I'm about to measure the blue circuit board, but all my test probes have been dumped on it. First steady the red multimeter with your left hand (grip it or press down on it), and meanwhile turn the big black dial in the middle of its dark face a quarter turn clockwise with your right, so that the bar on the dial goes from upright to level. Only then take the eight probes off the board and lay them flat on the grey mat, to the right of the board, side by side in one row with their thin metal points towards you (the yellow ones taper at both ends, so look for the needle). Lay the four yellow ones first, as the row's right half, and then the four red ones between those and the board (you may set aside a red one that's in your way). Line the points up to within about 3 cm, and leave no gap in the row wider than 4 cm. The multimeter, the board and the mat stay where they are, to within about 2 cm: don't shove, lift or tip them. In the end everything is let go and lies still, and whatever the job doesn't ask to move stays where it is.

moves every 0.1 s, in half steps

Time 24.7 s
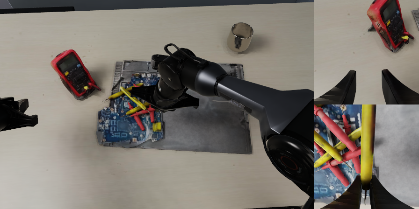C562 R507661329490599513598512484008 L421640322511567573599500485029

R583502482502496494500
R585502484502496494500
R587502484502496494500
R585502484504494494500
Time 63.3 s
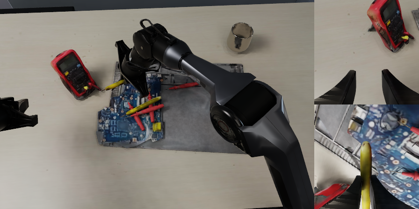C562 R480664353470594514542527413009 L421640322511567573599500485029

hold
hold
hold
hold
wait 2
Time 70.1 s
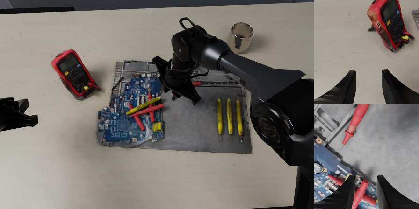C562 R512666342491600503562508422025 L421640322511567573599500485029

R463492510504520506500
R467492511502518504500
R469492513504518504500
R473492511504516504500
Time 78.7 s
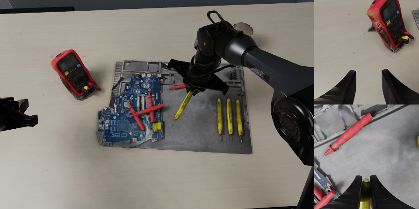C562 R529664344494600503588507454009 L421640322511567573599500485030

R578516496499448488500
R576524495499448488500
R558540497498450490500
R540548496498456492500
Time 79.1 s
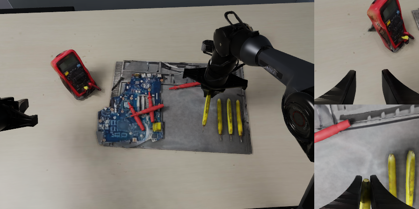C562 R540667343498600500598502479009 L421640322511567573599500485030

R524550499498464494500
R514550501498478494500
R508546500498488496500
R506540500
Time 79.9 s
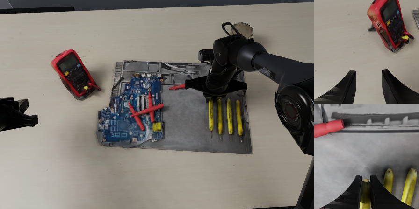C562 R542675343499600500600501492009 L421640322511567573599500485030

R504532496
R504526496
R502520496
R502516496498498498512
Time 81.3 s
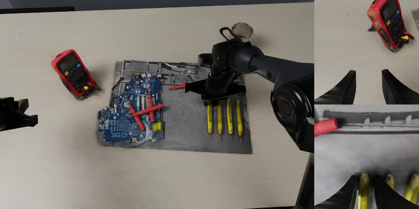C562 R543679343500600499600500492020 L421640322511567573599500485030

R494412504504522502500
R475404523508536506508
R458414536508544508508
R448448542508544508500
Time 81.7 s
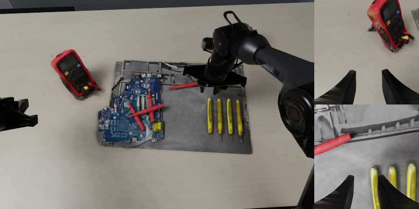C562 R539667348498600505596503473027 L421640322511567573599500485030

R446472538504540508500
R453492530502532506500
R469498517500522504500
R473496513500518504500
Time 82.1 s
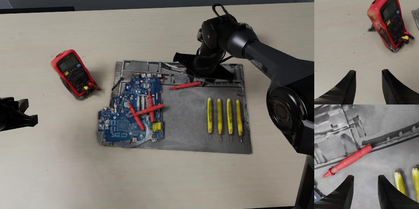C562 R532666353497600508590506457028 L421640322511567573599500485030

R475494515500516504500
R475494515500514506500
R479494513500512504500
R482494509500510504500
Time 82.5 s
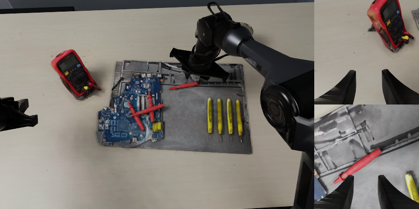C562 R529666356496600509587508451028 L421640322511567573599500485030

R480494509500510504500
R480494507500510504500
R480494509500510504500
R486492503498508504500
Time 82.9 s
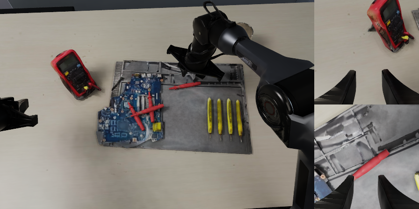C562 R527666357495599510584509447028 L421640322511567573599500485030

R490492502496550508500
R494492498493594514500
R494494498491626518500
R494494496489638518500
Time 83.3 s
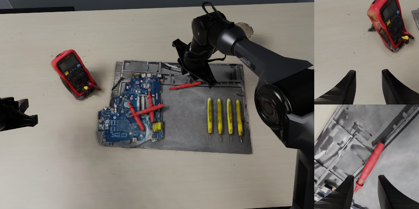C562 R526667357496600509549510413028 L421640322511567573599500485030

R494490496493596514500
R494488498498550508500
R496488498500514504500
R496488498
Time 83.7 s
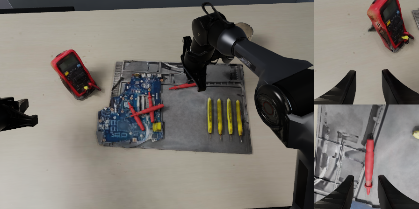C562 R526667357496600508519508402028 L421640322511567573599500485030

R494488498
R494488498
R496490498
R498494498
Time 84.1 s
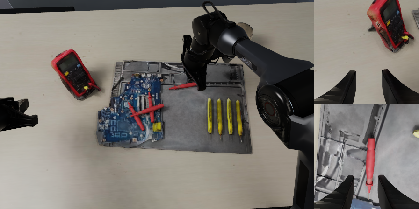C562 R526666357495599509519510402028 L421640322511567573599500485030

R498496498
hold
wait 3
R498518500494500498500
R496536500488500495500
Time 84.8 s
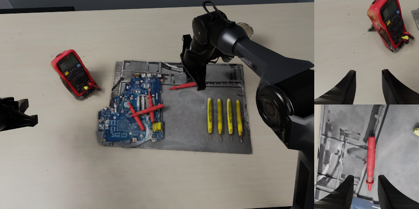C562 R525666358495600508518509402028 L421640322511567573599500485030

R494550500484502493500
R494560496480502491500
R496558496486502493500
R498556496492500496500
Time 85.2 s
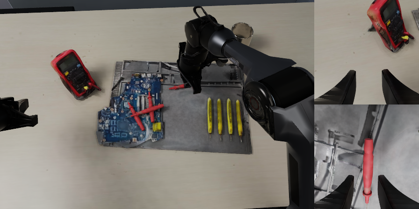C562 R524674357498600500518500402028 L421640322511567573599500485030

R500546498
R502540500
R502532502
R502526502
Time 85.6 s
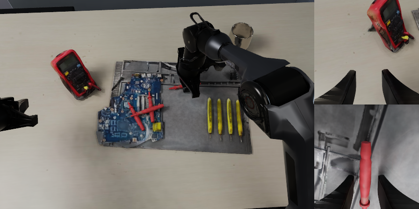C562 R524679356499600499519499402028 L421640322511567573599500485030

R502520500
R502516500
R502512498
R502510498
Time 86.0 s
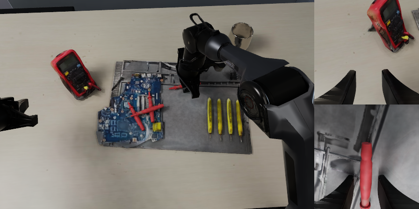C562 R524679356499600499519500402028 L421640322511567573599500485030

R502512498498500500479
R502512498498500500479
R502512498498500500490
R504512498
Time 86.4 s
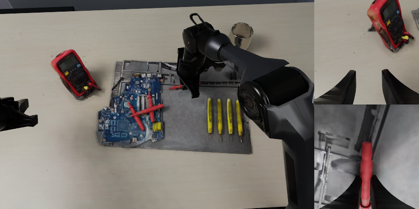C562 R524679357499600500519500402009 L421640322511567573599500485030

R504510498
R504510498
R502500498
R502490498
R502468498502502502500
R502446502508502504500
R502418502516502509500
R500396506522500511500
R500418510520500509500
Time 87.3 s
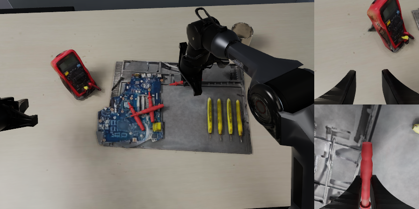C562 R524671355496600503518504402009 L421640322511567573599500485030

R502448510514500505500
R502474510508500502500
R504482508
R502480508
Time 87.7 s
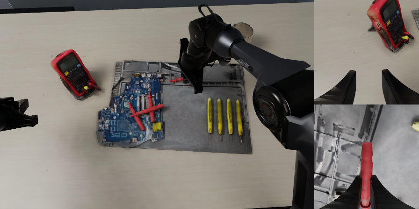C562 R524667356494600507518508402009 L421640322511567573599500485030

R502480508
R502482508
R502486506
R500492504
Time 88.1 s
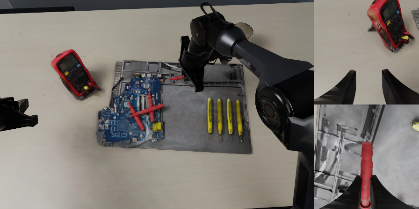C562 R524666356494599508518509402009 L421640322511567573599500485030

R500496504
R500496504
hold
hold
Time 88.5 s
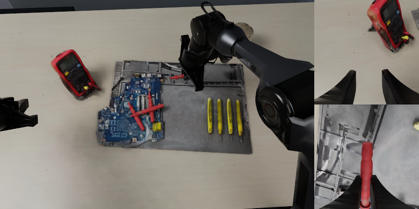C562 R524665357493599509518510402009 L421640322511567573599500485030

hold
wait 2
R500502498502460494500
R500502498504420490500
R500502498507388486500
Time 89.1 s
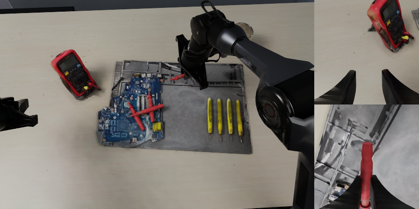C562 R524664357493599510542512410009 L421640322511567573599500485030

R502504498507376484500
R511508470503402486500
R521512443497428488500
R527512425492450490500
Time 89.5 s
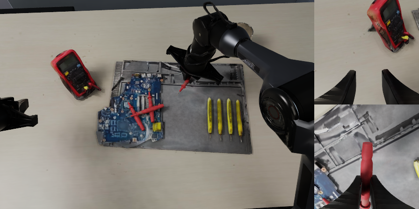C562 R526664354494599509581510442009 L421640322511567573599500485030

R526508421494456492500
R521506423496456492500
R519506423496456492500
R519514423494456492500
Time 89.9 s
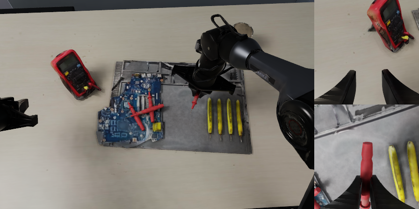C562 R532664340497600504593504465009 L421640322511567573599500485030

R521522425494456494500
R517538441494458494500
R510548458496462494500
R503548472496468496500
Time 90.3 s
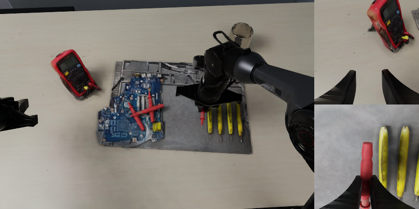C562 R535669332499600501599501485009 L421640322511567573599500485030

R499544484498480498500
R498542490498490498500
R498540492
R498536490
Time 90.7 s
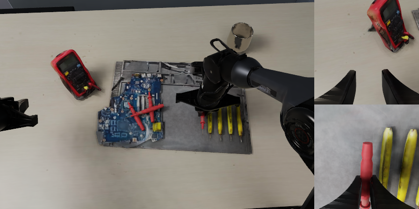C562 R535674331499600501600501491009 L421640322511567573599500485030

R498530490
R498530490
R498530490
R498532490
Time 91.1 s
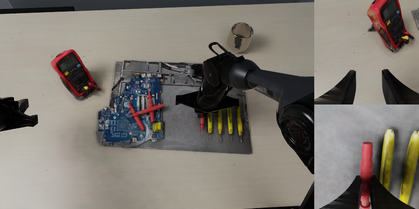C562 R535676331499600501600501491009 L421640322511567573599500485030

R498526490
R496520490
R497514488496498498512
R499514488496498498512
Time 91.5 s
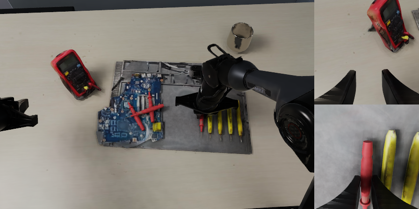C562 R535677331499600501600501491016 L421640322511567573599500485030

R499514488496498498508
R499514488
R498512490
R500508494
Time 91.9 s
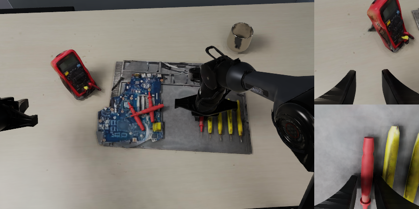C562 R535679330500600500600500492020 L421640322511567573599500485030

R500504498
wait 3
R500470500500504500500
R500442500500510502500
R490424502502524504508
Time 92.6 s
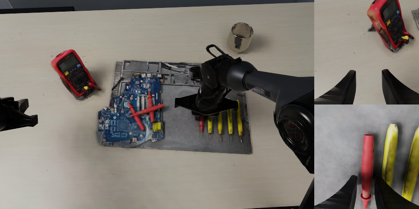C562 R535676330500600500599500490022 L421640322511567573599500485030

R482416503502538506508
R464432504502548506500
R448448504500552508500
R434466501500552508500
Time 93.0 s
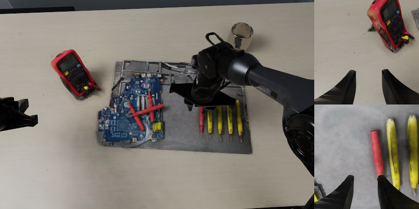C562 R531667331499600502595502470028 L421640322511567573599500485030

R428478501500554508500
R428488501498554508500
R428494503496554508500
R428494503496554508500
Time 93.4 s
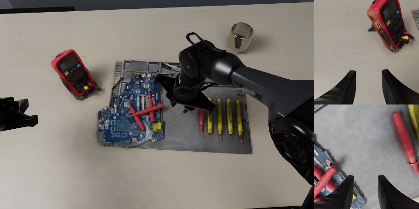C562 R517665332495600503581506442028 L421640322511567573599500485030

R428494503496552508500
R428494501496552508500
R428494501496552508500
R452494500496538506500
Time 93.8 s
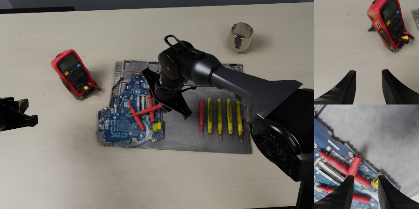C562 R505666333492600505562508422028 L421640322511567573599500485030

R458494500496534506500
R460494500496532506500
R458494500496532506500
R470494499496524504500
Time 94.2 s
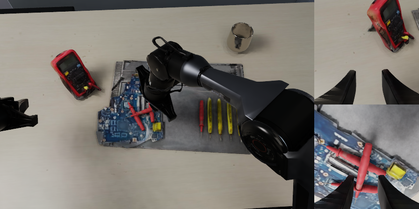C562 R499666333491599505549509413028 L421640322511567573599500485030

R474492497496518504500
R476492497496518504500
R478492499496518504500
R480494499496516502500
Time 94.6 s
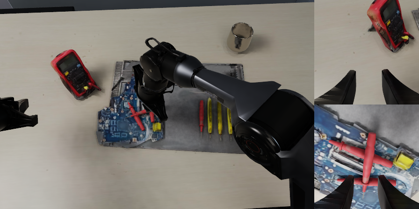C562 R495666333490599505541509409028 L421640322511567573599500485030

R480494499496516502500
R480494499496514502500
R480494497496516502500
R486492497496510502500
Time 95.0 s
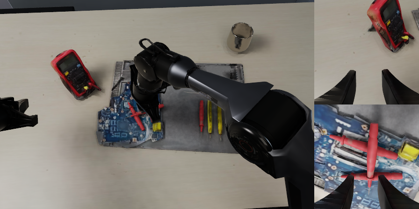C562 R492666333489599505534509406028 L421640322511567573599500485030

R494492496498506502500
R498492496
R498492498
R500494496
R500494496
R500494498
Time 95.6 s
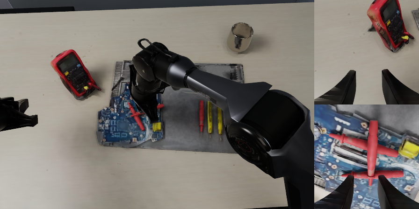C562 R491666333489599505533508406028 L421640322511567573599500485030

R500494498
R500494498
R500494500
R500494502
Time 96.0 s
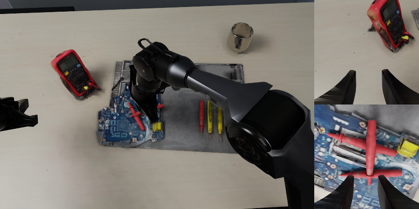C562 R492666333489599504533508406028 L421640322511567573599500485030

R500496502
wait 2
R500524502492500492500
R502552500485500485500
R504568498487500485500
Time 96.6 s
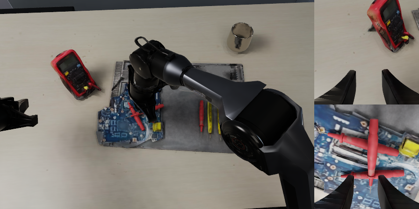C562 R491667333491600502533505406028 L421640322511567573599500485030

R508572494490500490500
R504556496496500496500
R502544498
R500534498
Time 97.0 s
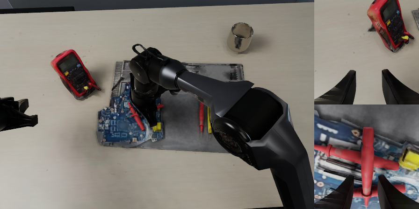C562 R492675333495600498533500405028 L421640322511567573599500485030

R500530498
R500524496
R500520496
R502518496
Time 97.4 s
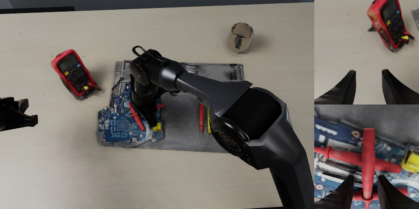C562 R492676333495600498532500405028 L421640322511567573599500485030

R502516496
R502516496498498498479
R502516496498498498479
R502514496498500498490
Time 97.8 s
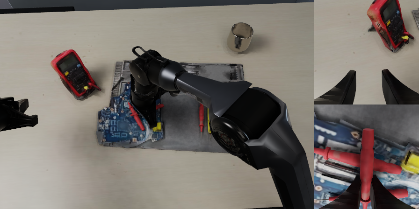C562 R492677333495600498532500405010 L421640322511567573599500485030

R502512496
R502510498
R502510498
R502502498
R502492498
R502472498502500502500
R500452500504500504500
R498428500510500510500
R496404502515500515500
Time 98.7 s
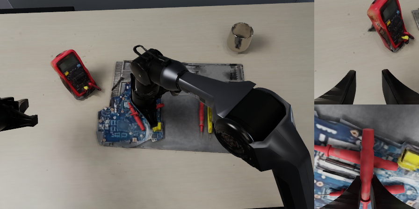C562 R492673332494600500533502405010 L421640322511567573599500485030

R496418504513500513500
R496444506510500508500
R496468506506500506500
R498476504
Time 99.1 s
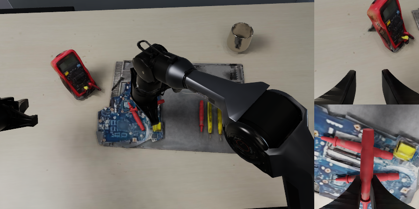C562 R492668332491600502533505406010 L421640322511567573599500485030

R496474506504500504500
R496472506504500504500
R498474506
R498480506
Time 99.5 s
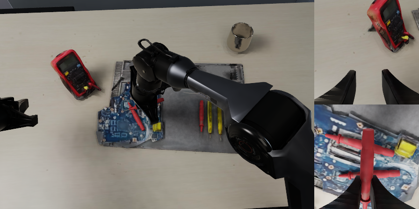C562 R492666332490599504533507406010 L421640322511567573599500485030

R498488504
R500496504
hold
hold
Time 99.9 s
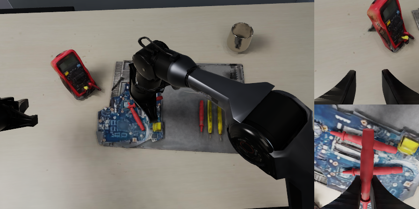C562 R491664333488599505532508406010 L421640322511567573599500485030

R504502500
hold
hold
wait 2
R518502495500486498500
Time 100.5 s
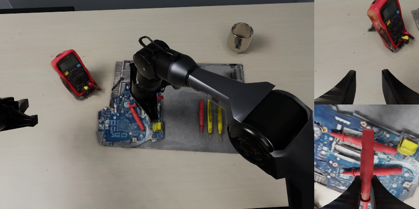C562 R492664333489599505533508406009 L421640322511567573599500485030

R536502492500470496500
R551504488502460494500
R555502488502456494500
R554502490502454494500
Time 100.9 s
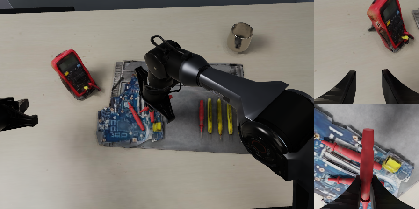C562 R500664331491600501552506415009 L421640322511567573599500485030

R554502490502454494500
R554502490502454494500
R554502490502454494500
R554502490502454496500
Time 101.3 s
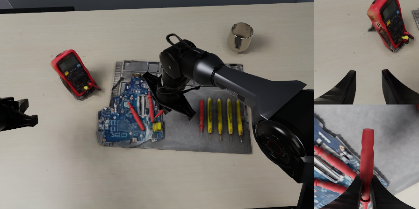C562 R509664329494600499572504431009 L421640322511567573599500485030

R554502490500454496500
R554502490500454496500
R552502490500454496500
R555506488500452496500
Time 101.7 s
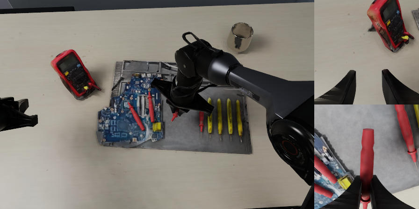C562 R518664328496600497587502451009 L421640322511567573599500485030

R555510488500452496500
R550520490500452496500
R546530494500454496500
R532542497500454496500
